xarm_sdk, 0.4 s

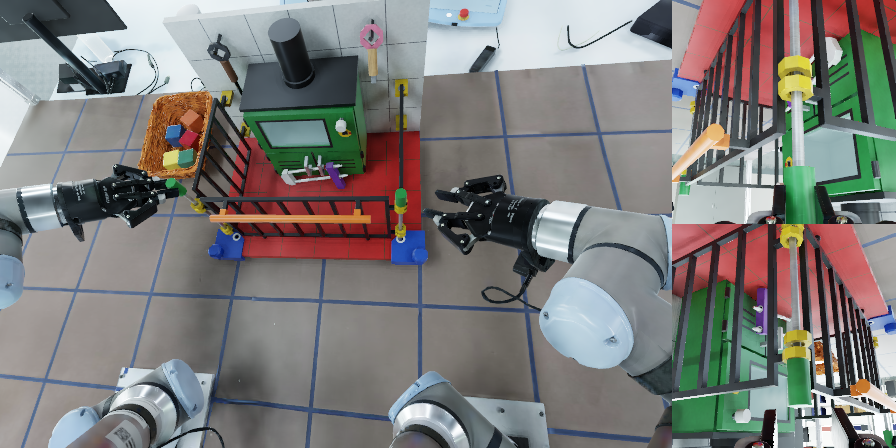R 429 -258 325, 44 75 -50, -87 50 -1, 36. L 457 241 342, 44 -75 -50, 86 50 1, 20. Camera 160 -198 895, 37 18 -91, 7 -98 -16
right.set_servo_cartesian([429.5, -258.3, 325.1, -178.5, 60.0, -118.5])
right.set_gripper_position(348)
left.set_servo_cartesian([457.5, 240.6, 342.4, 178.3, 60.3, 118.9])
left.set_gripper_position(194)

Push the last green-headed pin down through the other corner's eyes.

right.set_servo_cartesian([429.4, -258.2, 325.0, -178.5, 60.0, -118.5])
right.set_gripper_position(352)
left.set_servo_cartesian([457.7, 240.8, 318.4, 178.8, 60.3, 119.4])
left.set_gripper_position(0)
